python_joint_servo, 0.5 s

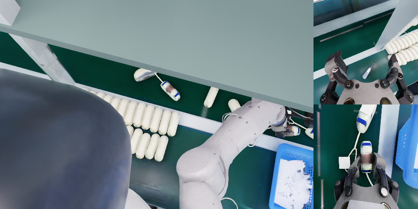R joints -38 -99 144 -51 -113 53 28, 467 -505 22, 3 -64 -77, -100 -8 3, 30. L joints 101 -68 -136 -112 33 -48 -65, 362 448 232, 77 -31 -57, -37 -93 1, 121. Camera 149 -101 961, 28 8 -96, 27 -96 0
right.servo_j([-0.669, -1.734, 2.506, -0.898, -1.973, 0.918, 0.496])
right.gripper.move(0.030)
left.servo_j([1.760, -1.188, -2.367, -1.958, 0.574, -0.832, -1.142])
left.gripper.move(0.121)

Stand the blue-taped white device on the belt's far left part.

right.servo_j([-0.679, -1.780, 2.463, -1.044, -2.116, 0.908, 0.685])
right.gripper.move(0.000)
